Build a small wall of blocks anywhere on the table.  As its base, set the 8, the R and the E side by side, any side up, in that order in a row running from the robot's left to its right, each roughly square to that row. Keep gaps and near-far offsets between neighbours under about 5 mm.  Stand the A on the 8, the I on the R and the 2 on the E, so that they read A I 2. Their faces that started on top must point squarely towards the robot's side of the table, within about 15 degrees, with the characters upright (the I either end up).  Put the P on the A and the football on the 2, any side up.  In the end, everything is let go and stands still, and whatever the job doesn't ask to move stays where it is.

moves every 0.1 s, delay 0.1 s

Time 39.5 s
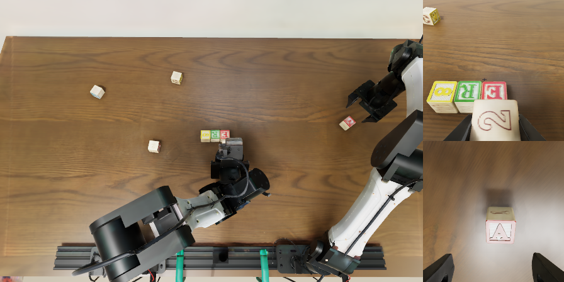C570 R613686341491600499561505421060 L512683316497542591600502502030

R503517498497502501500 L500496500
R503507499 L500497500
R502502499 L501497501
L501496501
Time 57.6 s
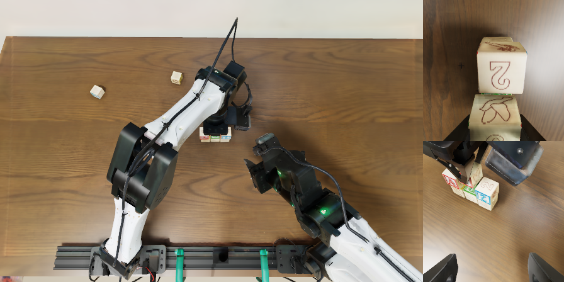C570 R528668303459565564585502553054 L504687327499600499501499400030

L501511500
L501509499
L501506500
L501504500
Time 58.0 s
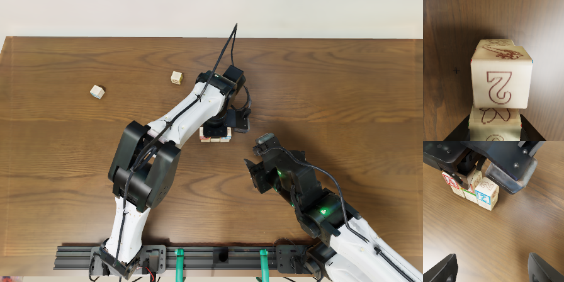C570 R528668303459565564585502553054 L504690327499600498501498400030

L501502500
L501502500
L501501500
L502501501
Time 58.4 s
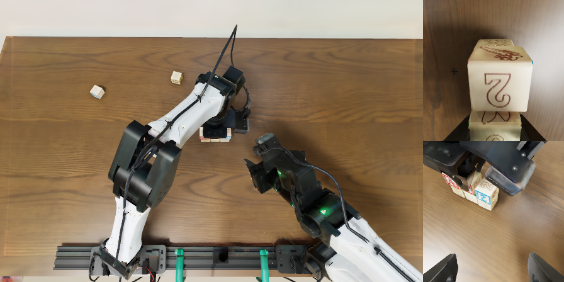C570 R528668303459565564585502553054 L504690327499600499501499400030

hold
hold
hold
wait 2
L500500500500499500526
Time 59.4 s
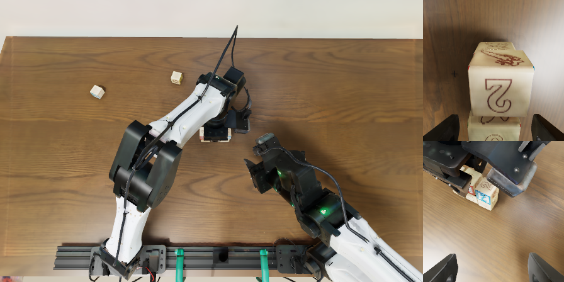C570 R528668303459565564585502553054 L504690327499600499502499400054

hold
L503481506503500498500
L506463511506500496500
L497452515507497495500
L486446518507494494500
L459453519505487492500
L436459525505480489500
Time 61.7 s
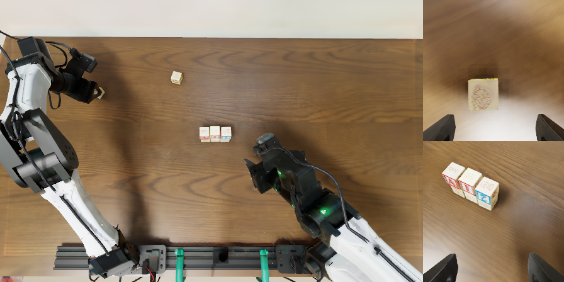C570 R528668303459565564585502553054 L404688364519590538589500455060

L496501505503499499500
L498500500
L498500498
L498501498
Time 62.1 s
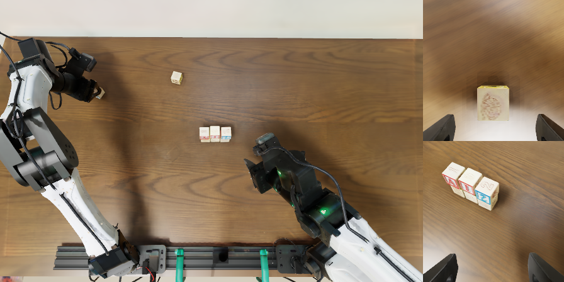C570 R528668303459565564585502553054 L404688366519589541590501456060

L498501498
L498500498
L498501498
L498501498
L498501499
hold
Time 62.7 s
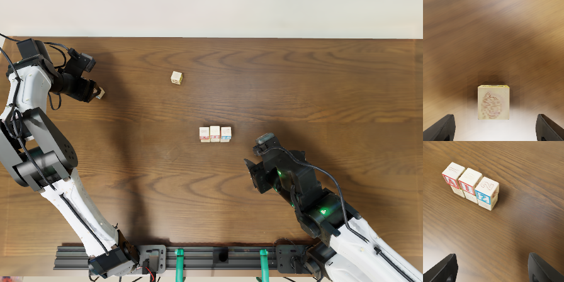C570 R528668303459565564585502553054 L403688366520589541590500456060

hold
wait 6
L503503505
L505508510
L506515512
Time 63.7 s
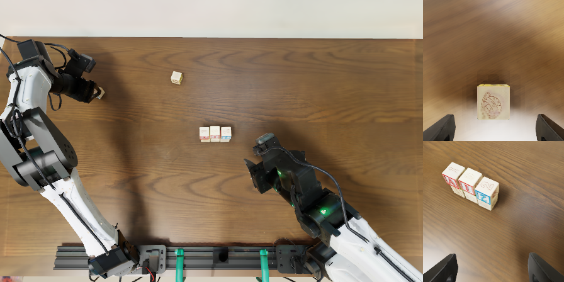C570 R528668303459565564585502553054 L403690365520590540590498457060

L504517514
L504513514503501502500
L505512511
L505508508
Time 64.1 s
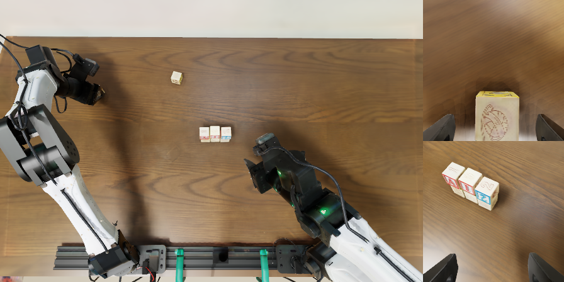C570 R528668303459565564585502553054 L403696368520589540590499457060

L505508504
L505506502
L506505502
L506504502
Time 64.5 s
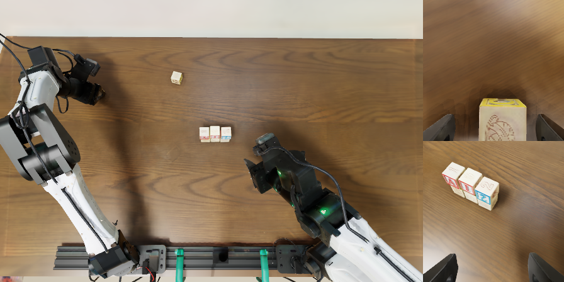C570 R528668303459565564585502553054 L403697368520589541590499457060

L505503502
L505503502
L506503502
L505503501
L503502500
hold
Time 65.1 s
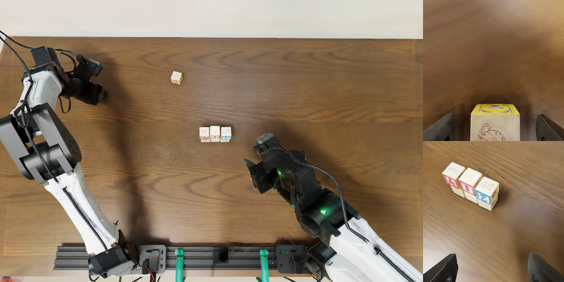C570 R528668303459565564585502553054 L404698369521589541590499456060

L498500500
hold
hold
hold
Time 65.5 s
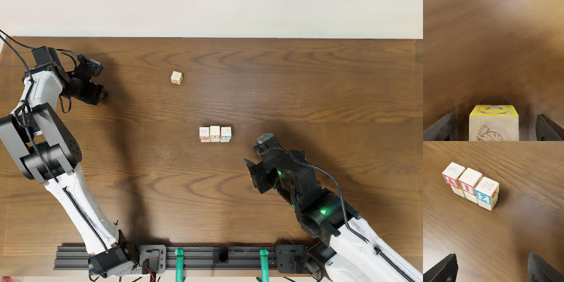C570 R528668303459565564585502553054 L404698369520589541590500456060

hold
L499500500500499500460
L500500500500500500460
L500500500500500500479
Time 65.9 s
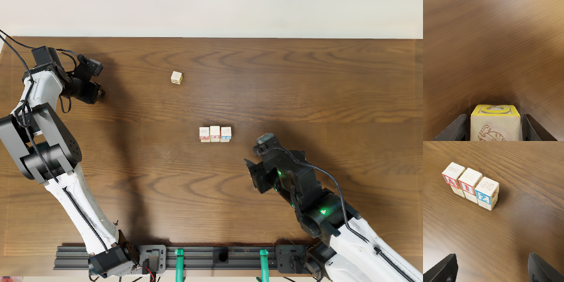C570 R528668303459565564585502553054 L404698369520589541590500457030

L500500499500500500490
L500500499500500500490
L500500499500500500490
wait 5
L498481505503500501490
L497461510506500502490
L514457499504506502490
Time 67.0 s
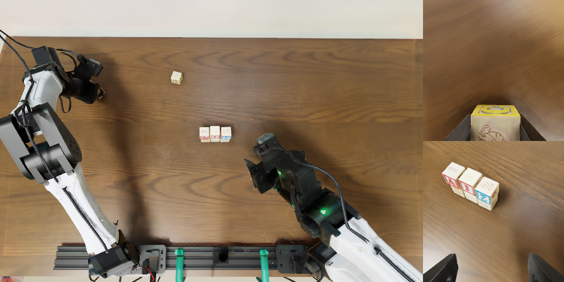C570 R528668303459565564585502553054 L404698369520589541590500457030

L531453488503511501490
L553446480505520502490
L569443475506526502490
L578445473507530501490
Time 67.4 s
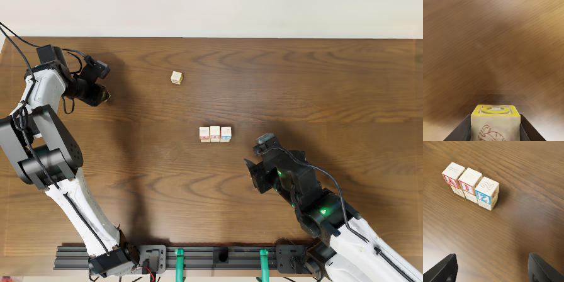C570 R528668303459565564585502553054 L418691361525591534583498445030

L580450471507532500490
L580456469507532499490
L579459468506532499490
L580462466506532499490
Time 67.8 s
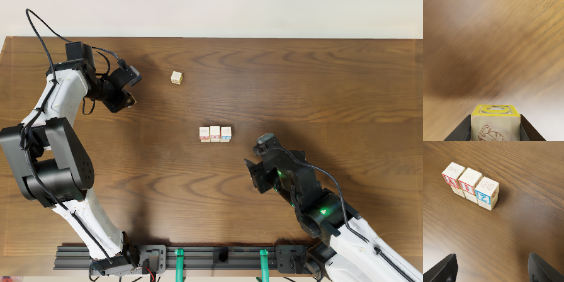C570 R528668303459565564585502553054 L444681350535591525562498421030

L580463466507533498490
L580467465506532498490
L580470464505532497490
L575474468505529497490
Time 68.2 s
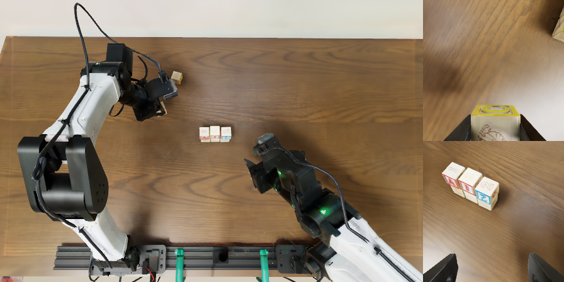C570 R528668303459565564585502553054 L472676338541590512531499405030

L570476472505527496490
L552488475503521496490
L538498478501516497490
L521503486501510497490
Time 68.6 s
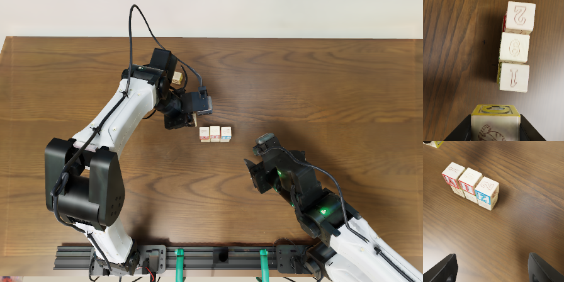C570 R528668303459565564585502553054 L491676329543590501507498400030

L510506494502505497490
L505501499502503497490
L504497498501503497490
L505494500501502497490
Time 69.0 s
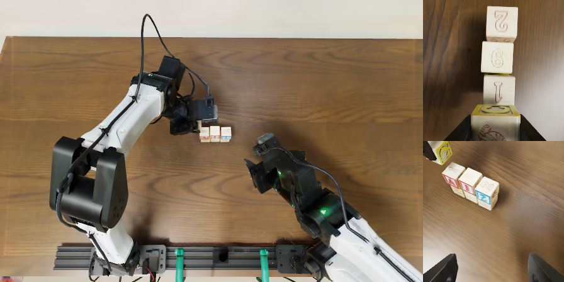C570 R528668303459565564585502553054 L492679327543590500504498400030

L505494500501502497490
L505494500501502497490
L505494500501502497490
L504494500501502497490
L503494500
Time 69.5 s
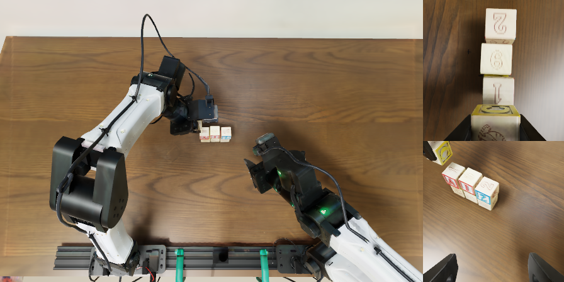C570 R528668303459565564585502553054 L493678327544590500503498400030

L502495501
L501496501
L501496501
L500496501
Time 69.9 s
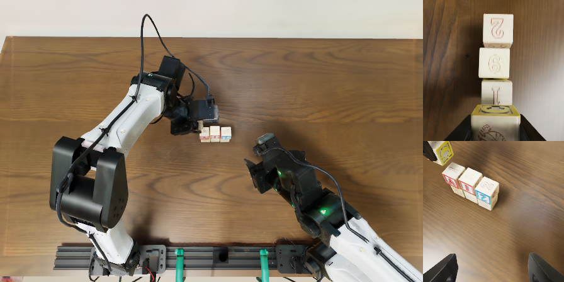C570 R528668303459565564585502553054 L493678327546589499502498400030

L500496501
L500497501
L500497502
L500497501
L500497501
L500497501
L500497501
L500497501
L500497501
L500497501
L500498501
L500498501
hold
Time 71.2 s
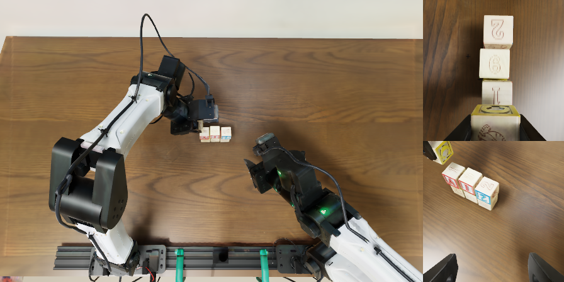C570 R528668303459565564585502553054 L493677327546589500502499400030

hold
L506502501
L512505500
L513511499
L511517499
L504520498498498501490
L499524494496498502490
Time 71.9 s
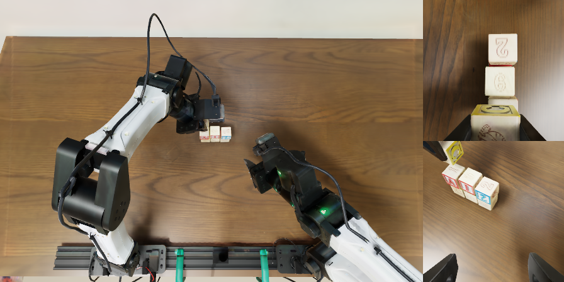C570 R528668303459565564585502553054 L498677329548588504500504400030

L497524491494498503490
L497523490494498503490
L497521491494498503490
L496521491494498503490
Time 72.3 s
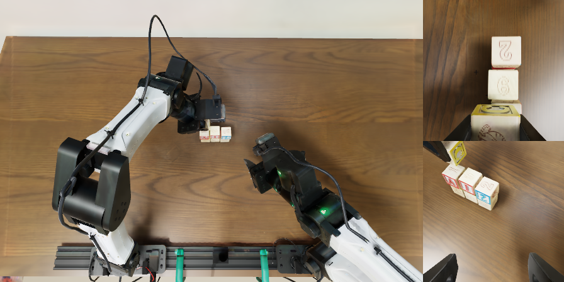C570 R528668303459565564585502553054 L498677328548588504501504400030

L496521492494498503490
L496521492494499503490
L497518493495499503490
L498515495496499502490
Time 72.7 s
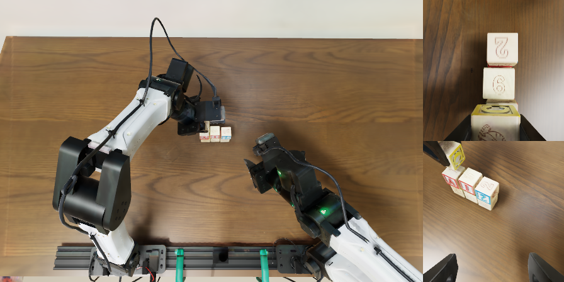C570 R528668303459565564585502553054 L498680327546589502502501400030

L499509498
L499504500
hold
hold
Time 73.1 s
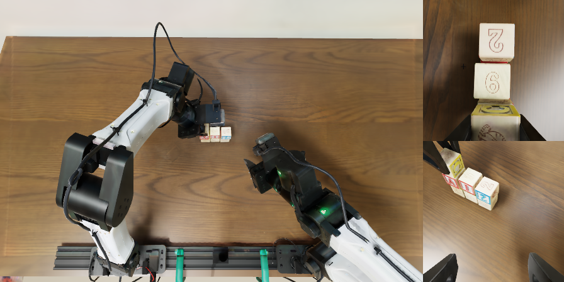C570 R528668303459565564585502553054 L498683326545589500502499400030

hold
L500500500500500500526
L500500500500500500526
L500500500500500500516
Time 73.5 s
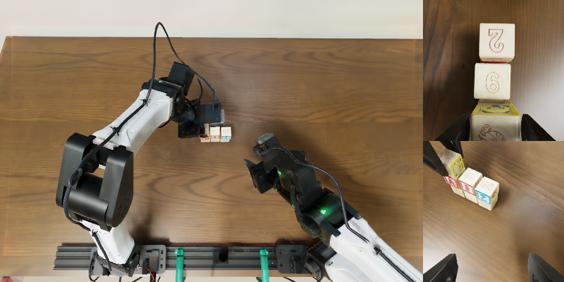C570 R528668303459565564585502553054 L498683326546589500502499400054

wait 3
L502482506504500499500
L503465511507500498500
L500452518507495498500
L496441526508490497500
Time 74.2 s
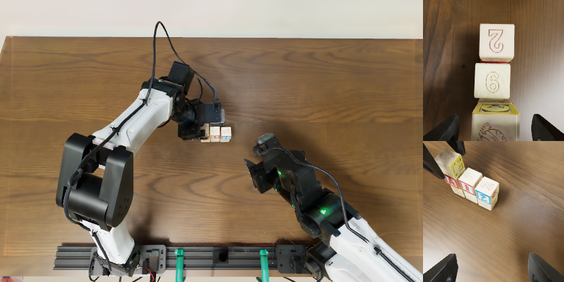C570 R528668303459565564585502553054 L498680327545589500503499400054

L487451541506478498500
L477465552504468498500
L468478561502459499507
L465489566501454499507
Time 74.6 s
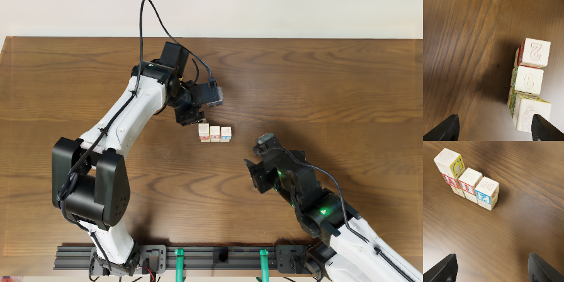C570 R528668303459565564585502553054 L493670341545588516528503404057

L465499566499452499500
L464502566499451498500
L462506566499450498500
L461509565499450498500
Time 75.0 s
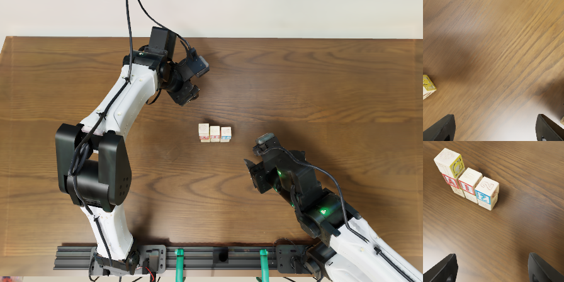C570 R528668303459565564585502553054 L483674361534588533568501427060

L462513558499453499500
L464515553500457499500
L471515540501466500500
L476514531502474500500
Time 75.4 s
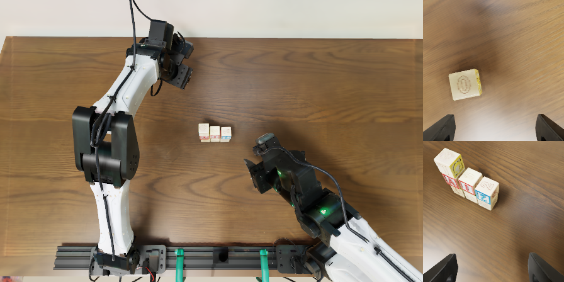C570 R528668303459565564585502553054 L474684376518590540592499461060

L483511519502483501500
L487507513503490501500
L490499510503494501500
L491497506502496501500
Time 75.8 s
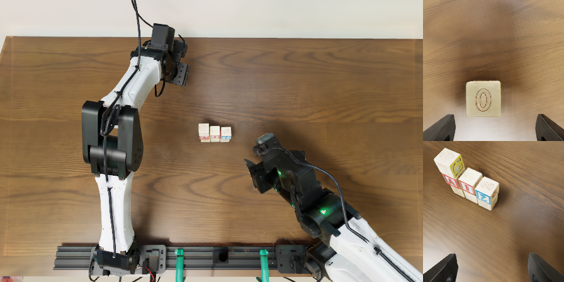C570 R528668303459565564585502553054 L472689380514589543596498471060

L491498504501497502500
L491498504501497502500
L491498504501497502500
L492498503501498502500
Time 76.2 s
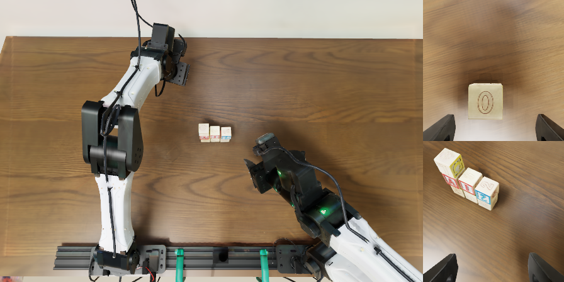C570 R528668303459565564585502553054 L472689380514589543596499472060

L493498503
L495498503
L497498502
L499498502
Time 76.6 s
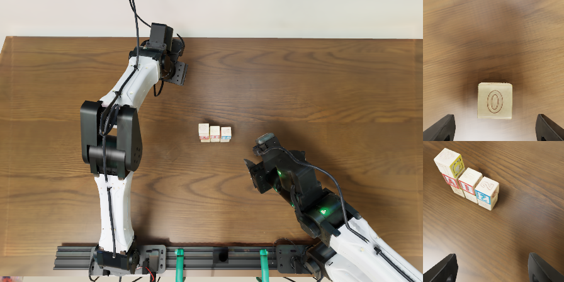C570 R528668303459565564585502553054 L470689380512589543597500474060

L501498502
L501498502
L501498502
L501497502
L501496502
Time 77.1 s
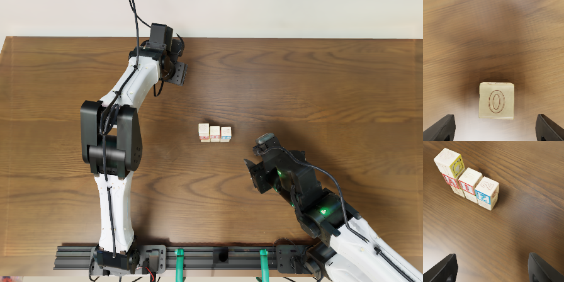C570 R528668303459565564585502553054 L470689380511590543597500474060

L501497501
L501498501
hold
hold
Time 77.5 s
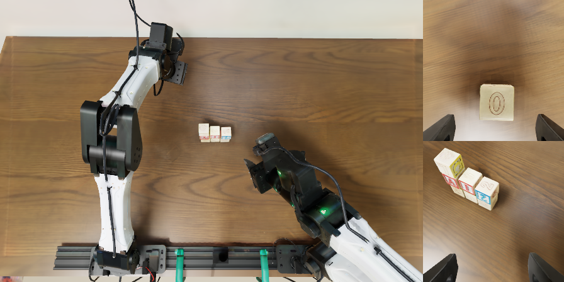C570 R528668303459565564585502553054 L470688381512589544597500474060

hold
hold
L503498508502501499500
L505496518504501498500
L505511512501501499500
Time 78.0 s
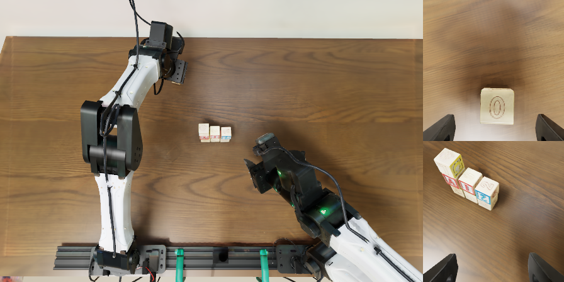C570 R528668303459565564585502553054 L470687384512588546597501474060

L503528501497501500500
L501533496497501500500
L501530496
L501523493497501500500
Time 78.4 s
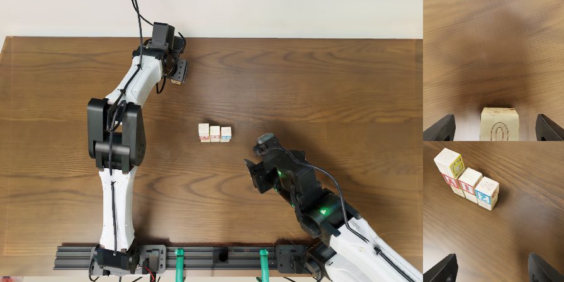C570 R528668303459565564585502553054 L471692386512587547597501474060

L500522491496501500500
L500519490496501500500
L500517490496501500500
L500515490496501500500
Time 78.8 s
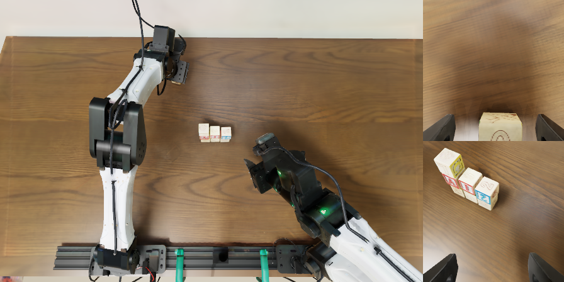C570 R528668303459565564585502553054 L471694386512587547597501474060

L501514491496501500500
L501514491496501500500
L500514491496501500500
L501512492497501500500
L501508495
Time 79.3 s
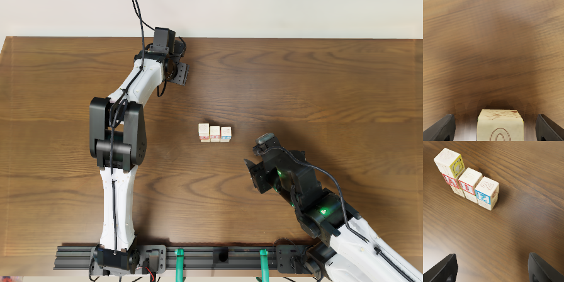C570 R528668303459565564585502553054 L470697384512589545597500474060

L502503498
hold
hold
hold
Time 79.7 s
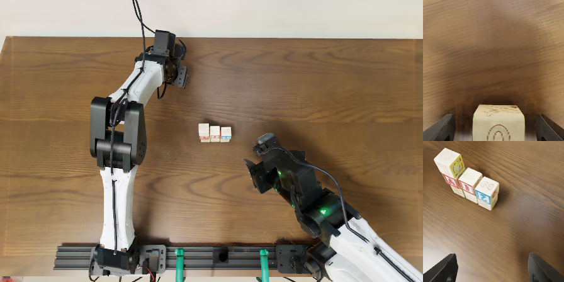C570 R528668303459565564585502553054 L471698384512589544596500473060

hold
L501499500500500500460
L500499500500500500460
L500499500500500500479
L500499500500500500489
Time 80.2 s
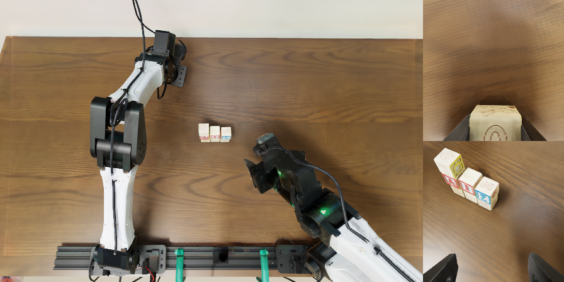C570 R528668303459565564585502553054 L471698384512589544596500473030

L500499500500500500489
L500499500500500500489
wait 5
L501476506504500500490
L503453512507501499490
L511443494506509499490
L520434478505518500490
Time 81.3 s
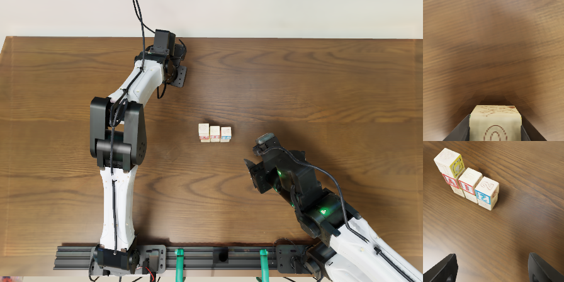C570 R528668303459565564585502553054 L471696383513590542596500472030

L532428458505530500490
L544428447506539499490
L554439438506547499490
L556449433505550499490
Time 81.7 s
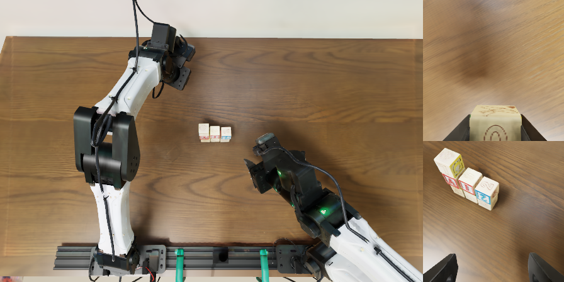C570 R528668303459565564585502553054 L481678367526590536582500442030

L555460431505552499490
L554467430504553498490
L552476432504551498490
L551482434505550497490
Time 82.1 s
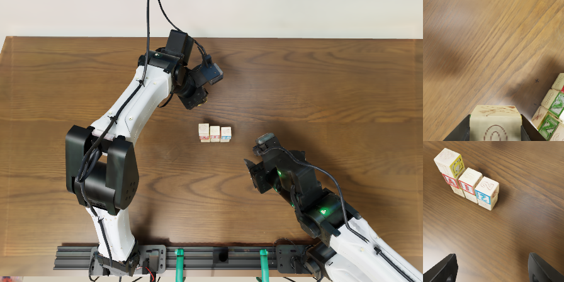C570 R528668303459565564585502553054 L499672344539591516542497409030

L541498447504541497490
L530511458503532497490
L516514476503519497490
L508511489503510497490
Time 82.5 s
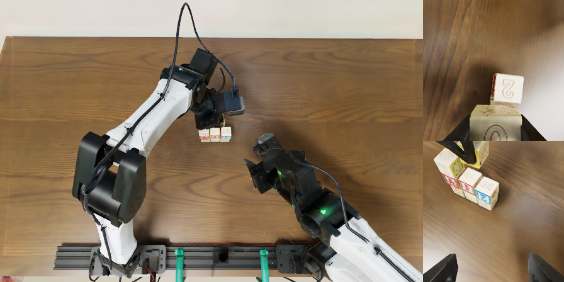C570 R528668303459565564585502553054 L509677328543590500507497400030

L505502496502505497490
L504497497501503497490
L504495498501502497490
L504495498501501497490
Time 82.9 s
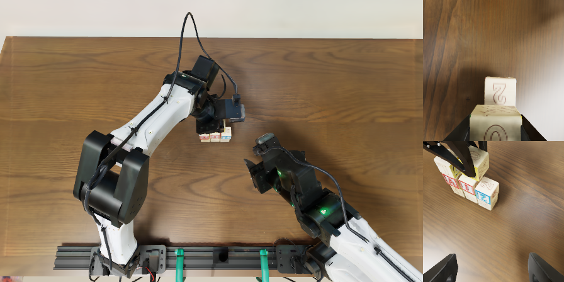C570 R528668303459565564585502553054 L510678328544590500503498400030

L504495498
L503495498
L503494499
L503493499
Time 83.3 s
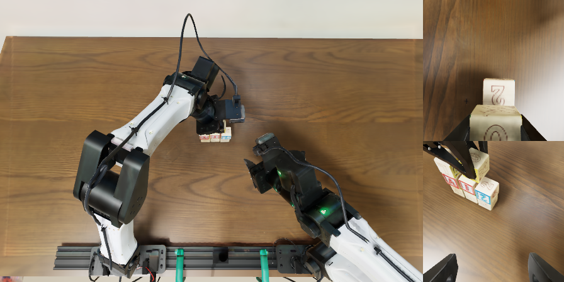C570 R528668303459565564585502553054 L510679327545590499503498400030

L502493500
L501494500
L501495500
L501496500
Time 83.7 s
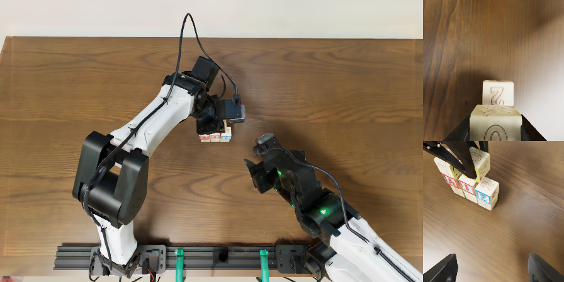C570 R528668303459565564585502553054 L510678327546589500503499400030

hold
hold
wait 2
L506503500
L512505499
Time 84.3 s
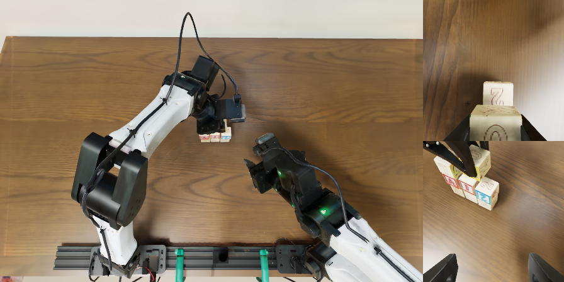C570 R528668303459565564585502553054 L511677327546589500502499400030

L513512499
L509519499
L502522500498498502490
L498523499496498503490
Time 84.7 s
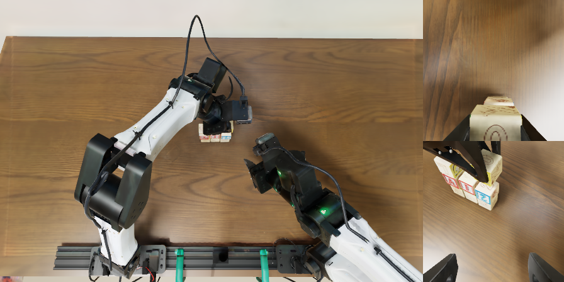C570 R528668303459565564585502553054 L515678327548588503501503400030

L497520499496498503490
L497519499496499503490
L497519499496499504490
L497518499496499503490
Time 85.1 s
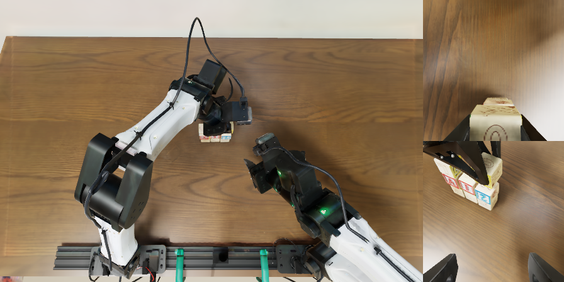C570 R528668303459565564585502553054 L515678327548588503501503400030

L497518499496499503490
L497518499496499503490
L498516499497499503490
L498510500498499502490
L498504501
